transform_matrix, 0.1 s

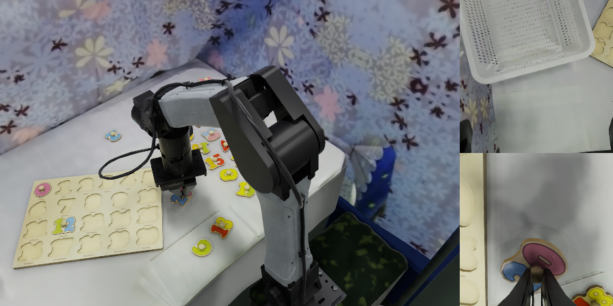R 319 -203 55, 2 1 -100, -34 -94 -1, 10. L 267 275 313, 48 1 -88, 1 -100 0, 98. Camera -130 6 707, 54 -41 -74, -61 -80 0
right matrix: 0.941 -0.339 0.019 0.319 -0.339 -0.941 0.007 -0.203 0.015 -0.013 -1.000 0.055; gripper: 0.010
left matrix: 0.875 0.007 0.484 0.267 0.004 -1.000 0.007 0.275 0.484 -0.004 -0.875 0.313; gripper: 0.098

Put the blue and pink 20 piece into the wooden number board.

right matrix: 0.834 -0.548 0.061 0.319 -0.548 -0.836 -0.014 -0.167 0.059 -0.022 -0.998 0.081; gripper: 0.000
left matrix: 0.875 0.007 0.485 0.267 0.004 -1.000 0.007 0.275 0.485 -0.004 -0.875 0.314
